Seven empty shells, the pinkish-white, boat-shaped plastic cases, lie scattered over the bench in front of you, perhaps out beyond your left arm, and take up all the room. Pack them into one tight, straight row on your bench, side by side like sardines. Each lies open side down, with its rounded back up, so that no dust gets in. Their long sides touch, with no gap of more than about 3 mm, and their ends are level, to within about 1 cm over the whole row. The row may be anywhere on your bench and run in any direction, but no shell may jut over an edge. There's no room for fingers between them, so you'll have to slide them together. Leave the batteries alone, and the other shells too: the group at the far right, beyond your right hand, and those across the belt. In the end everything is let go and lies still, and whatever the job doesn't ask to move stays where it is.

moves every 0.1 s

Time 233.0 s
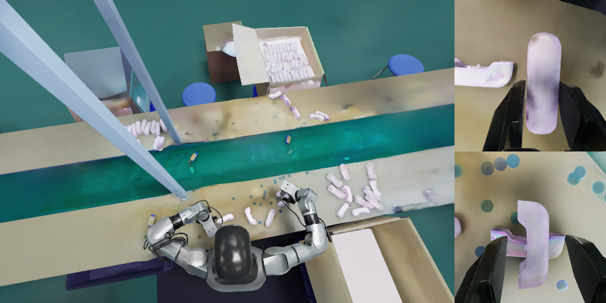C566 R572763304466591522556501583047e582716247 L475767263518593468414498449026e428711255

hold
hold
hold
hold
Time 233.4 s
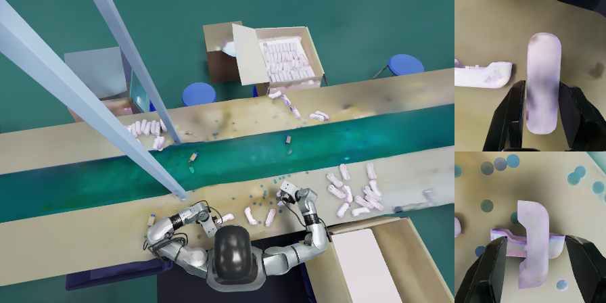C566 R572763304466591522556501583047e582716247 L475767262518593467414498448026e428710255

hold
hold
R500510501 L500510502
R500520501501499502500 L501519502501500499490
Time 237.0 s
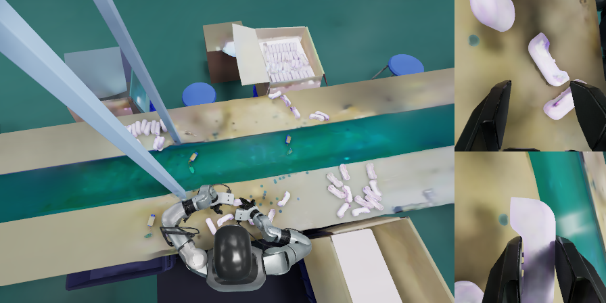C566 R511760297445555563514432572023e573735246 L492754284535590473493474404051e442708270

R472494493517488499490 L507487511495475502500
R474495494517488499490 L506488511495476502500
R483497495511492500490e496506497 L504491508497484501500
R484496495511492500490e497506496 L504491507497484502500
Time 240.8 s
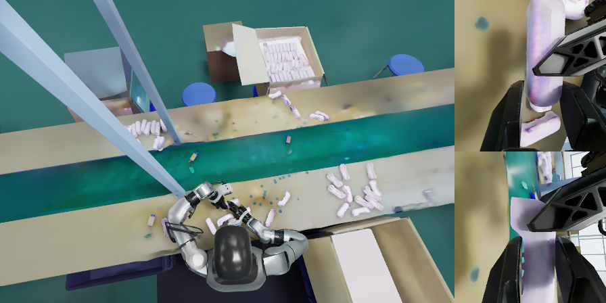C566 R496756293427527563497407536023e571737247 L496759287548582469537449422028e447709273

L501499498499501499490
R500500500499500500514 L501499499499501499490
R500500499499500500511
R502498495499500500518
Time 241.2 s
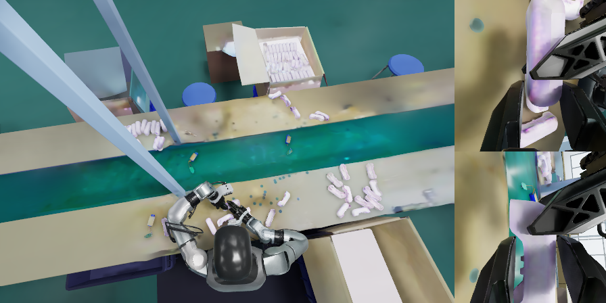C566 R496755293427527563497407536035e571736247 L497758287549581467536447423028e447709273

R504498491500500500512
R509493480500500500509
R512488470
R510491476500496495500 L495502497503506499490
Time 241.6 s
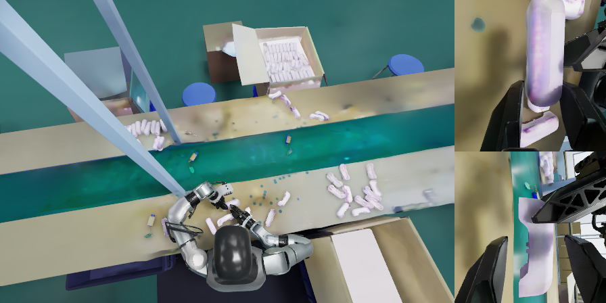C566 R500754286427529562495407537046e575733244 L496759287548581468535448422028e446709273

R506496488500491490500 L489503493505512497490e489494494
R508504494499487485500 L480506487507518496490e480494489
R512509492498485484500 L475508482507521496490
R514511492497485483500 L472510479507523495490
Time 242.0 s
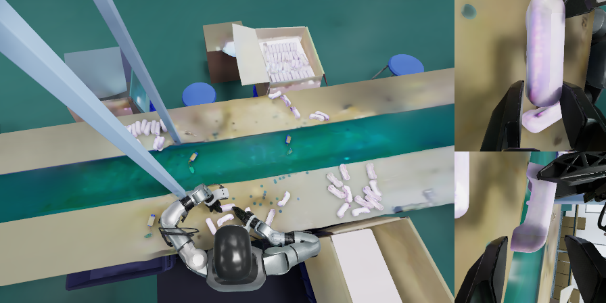C566 R504754284425541552473410533047e579724246 L489760282545582466517454413028e440707269

R513512492497484483500 L472510478507524495490
R514513493497485483500e507477501 L472510479507524495490
R516514492496485482500e505480500 L474509480507524495490
R517512494497485482500 L476509481507524495490
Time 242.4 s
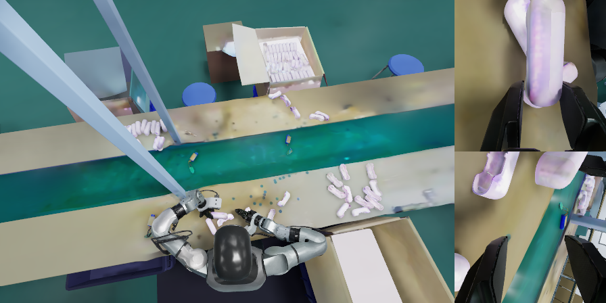C566 R508757282427556539451417527047e582716247 L480762276541583462494461408028e433706262

R518511495498485482500 L478508483507524495490
R518512495497486482500 L481507485507523495490
R518513495497486481500 L482506486507523495490
R517512496497486481500 L484504487507523495490
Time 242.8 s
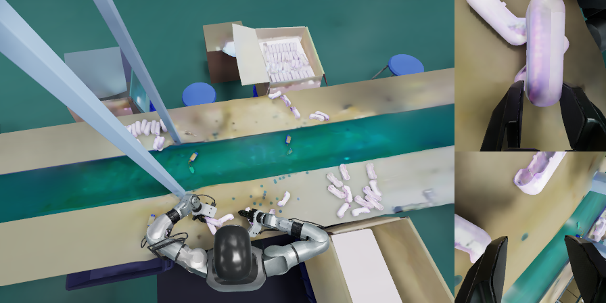C566 R513761281436573524428432514047e582710250 L472765270534585460463473411028e429706256

R517511496497487481500 L485503488507523495490
R516510496497487481500 L487502489506523495490
R514508496497487481500 L488502489506522495490
R513506496497487481500 L489503491506522495490
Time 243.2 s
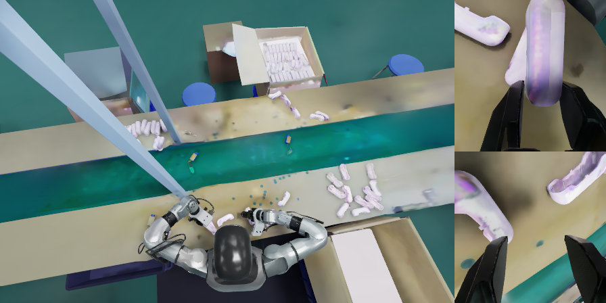C566 R516764279451586513413451498047e580708254 L467765267528587460438484423028e427706253

R513504497497487481500 L489504491506521495490
R512503497497487481500 L491506492506522495490
R511503498497487481500 L491507493506521495490
R511504498496488481500 L493507494506518496490
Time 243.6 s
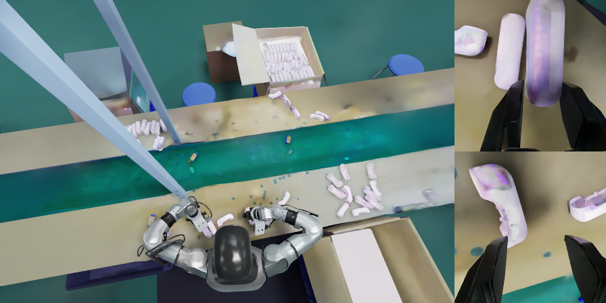C566 R519765278471595506406472481047e576708260 L464766265522590461419494441028e427706251

R510505498497488482500 L494507494505515496490
R508504499497493488500 L496505495502509497490
R508505499498493487500 L497503497500503499490
R508505501498491484500 L499502497
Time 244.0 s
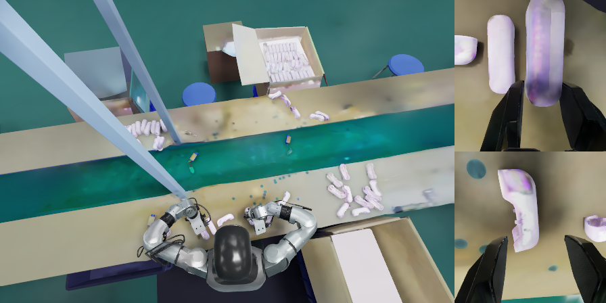C566 R520767277487599502406489468047e572709265 L462768264519591462413498450028e426707251

R506505501498490485500 L500502497
R508506500498492486500 L500502498
R507504500498497492500 L500501497
R504502501499500496500
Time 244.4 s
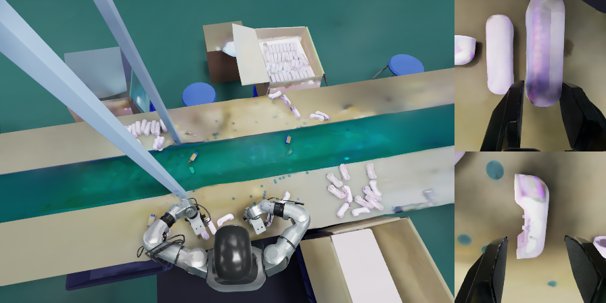C566 R522769276501600501409501459047e567710270 L462768264519590462414497450028e426707251

R502500502
R501499503
R500499503
R500499502
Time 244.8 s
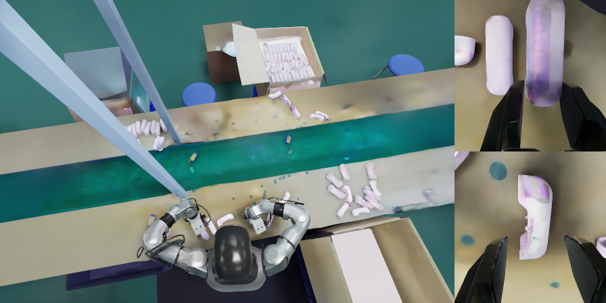C566 R522769277502600501409502459047e567710270 L462768263519590462414497449028e426707251

hold
hold
hold
hold
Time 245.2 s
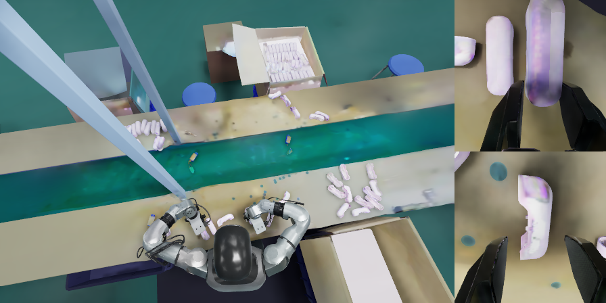C566 R522769277502600500409502460047e567710270 L462768263520590462414497449028e426707251

L499511501497500506490
L498522501493500513490
L496527501494500512490
L494526500498499508490
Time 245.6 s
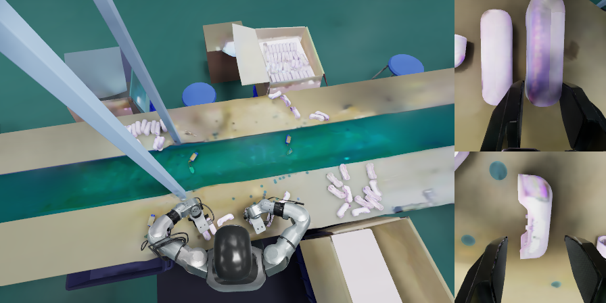C566 R522769277502600500408502460047e567710270 L463774263512589456414487450028e429711256

L494518501500499503490
L497511501
L497506501
L498504500
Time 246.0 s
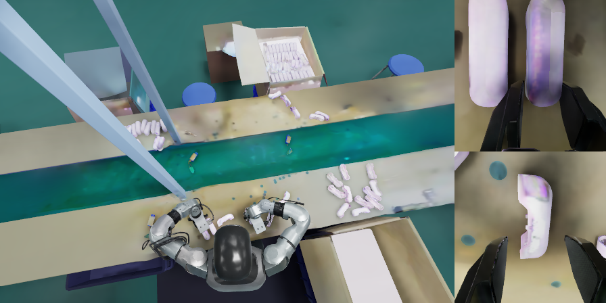C566 R522769277502600500408502460047e567710270 L462778264512589456415486449028e429713257

L498503499
L499502499
L499502499500501501514
L499501499500501501507
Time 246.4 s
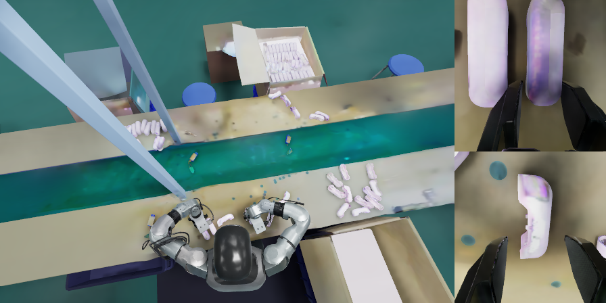C566 R522769277502600500408502460047e567710270 L462778264511589456415486449034e429713257

L499498499500501501505
L499494499
L500482501499498501500
L501471501498494501500
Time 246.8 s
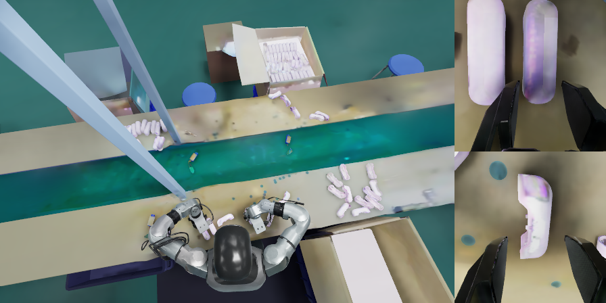C566 R522769277502600500408502460047e567710270 L461776263510589456416484449036e429712256

L507468503496488502500
L513471504495483503500
L520483507494479503505
L523492509493477503505
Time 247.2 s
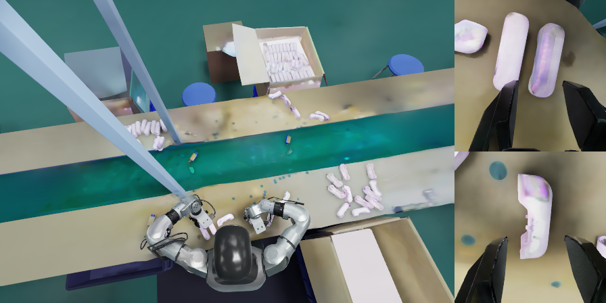C566 R522769277502600500408502460047e567710270 L466767265517587453429478433039e429707256

L525497511493477503507e512497516
L525497513494477503505e513496517
L522499511493477505507
L521501509492477505505
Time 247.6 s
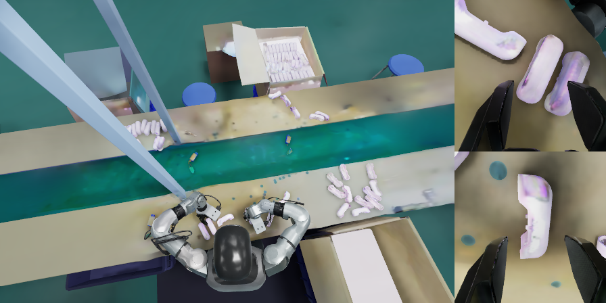C566 R522769277502600500408502460047e567710270 L476766269526584452449470420047e433707262

L520499511494477504507
L519498512494476504506
L518497512495477503500
L517497511495477503500
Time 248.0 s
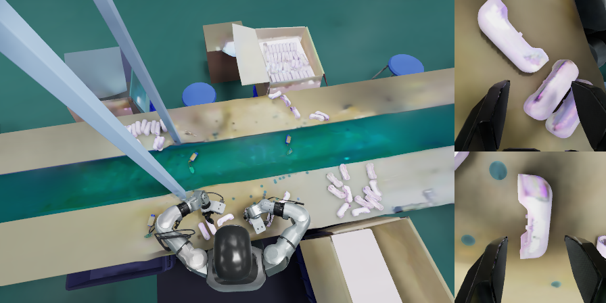C566 R522769277502600500408502460047e567710270 L483767272535581453473461412053e436708265

L514497510495477503500
L513497509495478504500
L512496508495478504500
L512496508494478503500
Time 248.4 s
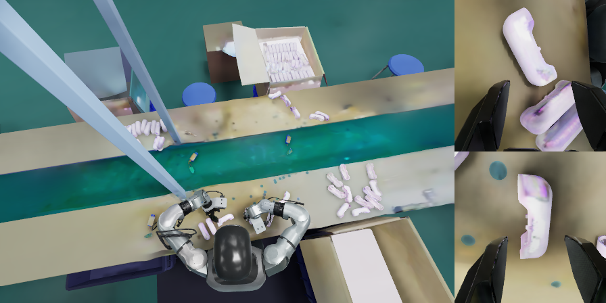C566 R522769277502600500408502460047e567710270 L487767275543580458500454411053e438709267

L511496508494478503500
L510497506494478503500
L508498505494478503500
L508498505494478503500
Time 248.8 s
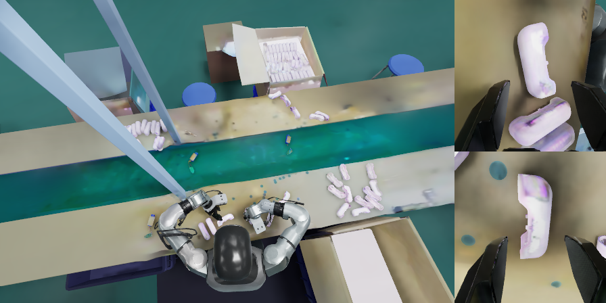C566 R522769277502600500408502460047e567710270 L489767277549579463522448417053e438710267

L507499505495481502500
L507500504496484501500e499510499
L506500503498491500500e500508499
L504497504500496500500
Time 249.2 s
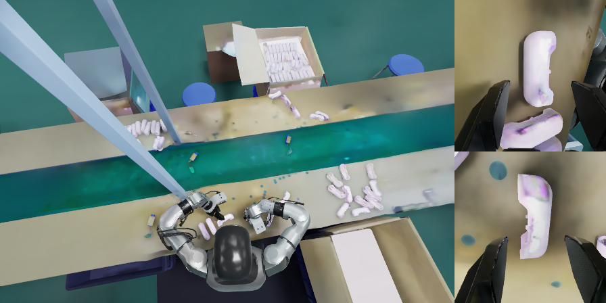C566 R522769277502600500408502460047e567710270 L491768278553578469539444427053e438713267

L503496505
L503496504
L503496504
L503496503
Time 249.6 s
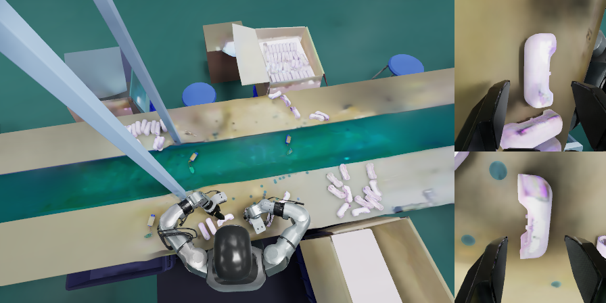C566 R522769277502600500408502460047e567710270 L491768278553579469539445427053e438712267

L502497503
L501498502
hold
hold
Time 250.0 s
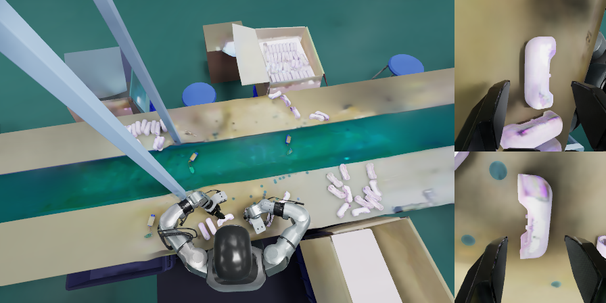C566 R522769277502600500408502460047e567710270 L492767279554579470539445426053e438713267

hold
L503509495
L506518490500500499500
R499510500 L508523487
R498521500 L508522486
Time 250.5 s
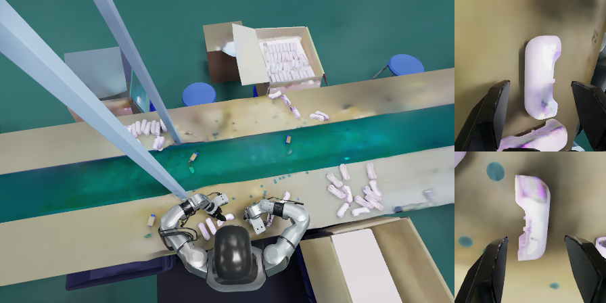C566 R522770276501600500409501460047e567711270 L494773276555578470539445427053e438716267

R500528502 L505516490500500500492
R502528502 L502511493500500500492
R503521502501501500492 L501506495499500500487
R503514501501501500492 L500505495499500500491
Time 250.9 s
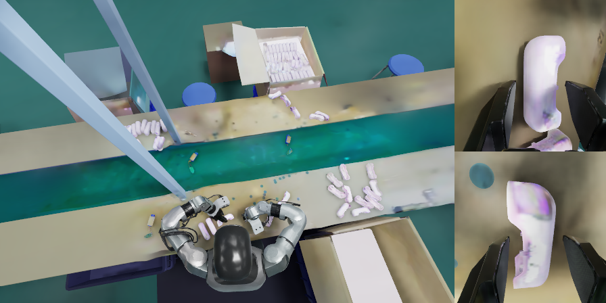C566 R521778277501600500408501460042e565716270 L495776275555578471539445426041e439718266

R503507501501500499487 L499504497499500500478
R502504500500500499491 L499503497499500500482
R501502499500500499478 L499502497499500501490
R501502499500500500482 L498502498500500501493
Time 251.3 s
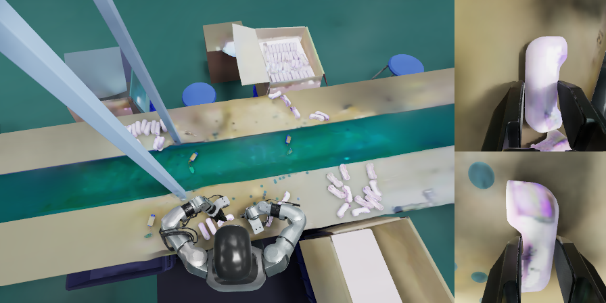C566 R521779277501600501408501461023e565717270 L495776275555578471539444427027e438718266

R501501499500500500491 L498490498502502500494
R502501499499499500491 L497477497504504499494
R500488499498499502491 L494470495509509497504
R497476499497499505490 L492471493513513495490
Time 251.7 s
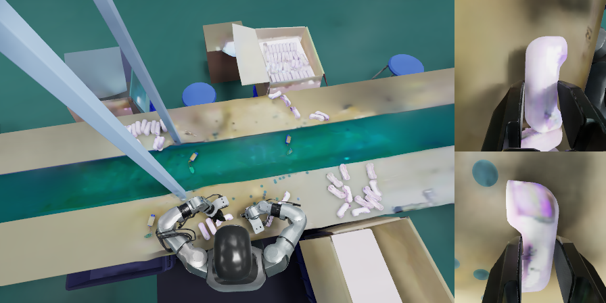C566 R522778278500600500408500460023e566715270 L493768274555579473534450421027e435713264

R483470496495499511490 L487476490515515495490
R469472493492498516490 L485480490516515494504
R473480494493499513490 L490487492511511496500
R470484495494499512490 L491492493511511496500
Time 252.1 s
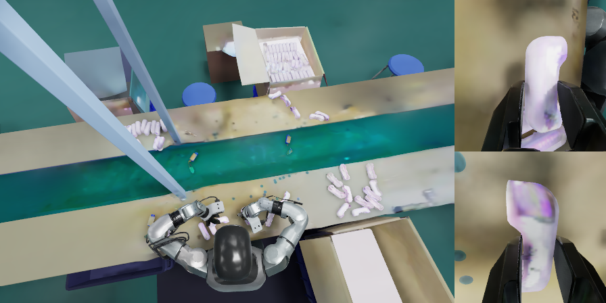C566 R514769276487599493410485459023e565712271 L488762271555581478520462410027e429708256

R465486495494499513490 L489496491511511496500
R464486496494499514490 L487498493511510496500
R464490496493500516490 L486498490513513495500
R461494496492500518490 L483499489515515495500
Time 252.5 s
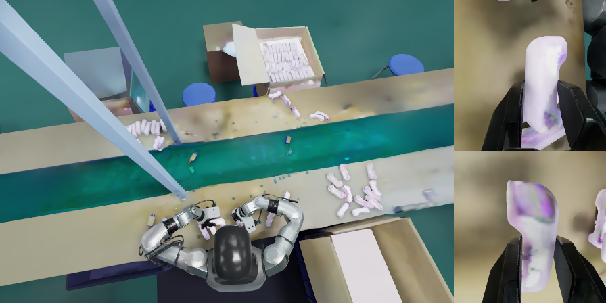C566 R502766273471594484415467459023e561714273 L482761268556581484508476403027e426705248

R460496496491499519490 L480499487516516494500
R464497499492499519490 L482499486516518494500
R469496500492499520490e489520499 L482499486516518494500
R472496500492498520490e490520497 L482500485517518494500
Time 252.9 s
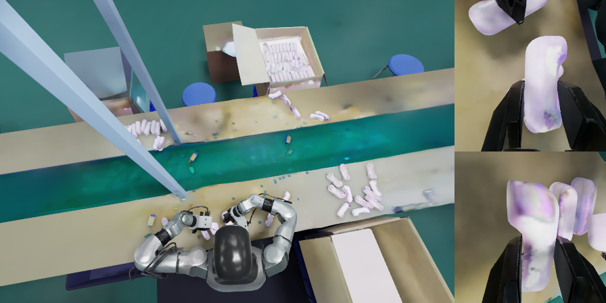C566 R490765270451582472426443464023e557720273 L475760264558581490488497401027e424699236

R475494501493498520490 L482501485516517494500
R478494502493498519490 L482501486516517494500
R481495500492499520490 L483501487516516493500
R482495500492499520490 L484502486515516494500
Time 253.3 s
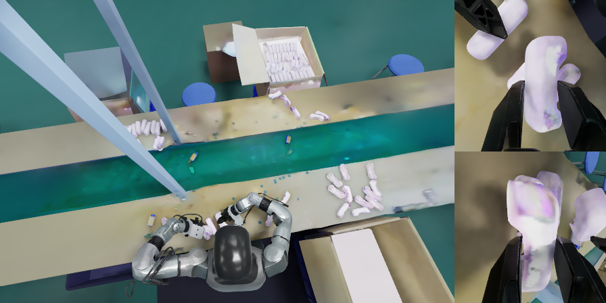C566 R483764269434565462443424470023e553726272 L468760260561579497470519407027e424696230

R485498501493499517490 L485503486514515494500
R487500501495498514490 L486503487514515494500
R492500501497499508490 L487503487514515494500
R497499501499500504490 L488504487514515495500
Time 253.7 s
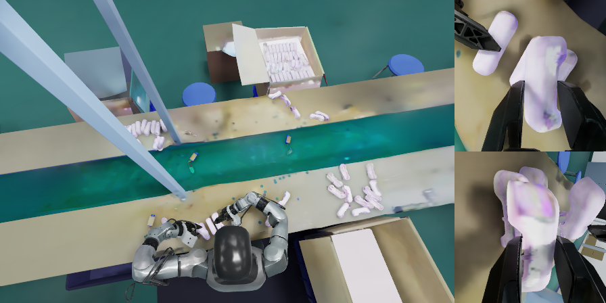C566 R479765269427553457454415474023e550729272 L464761258566575501455541420027e424695229

R499497501 L490505488513515495500
R498497500 L490507488513515495500
R498497500 L491508488513514495500
R498497500 L491508488513514496500
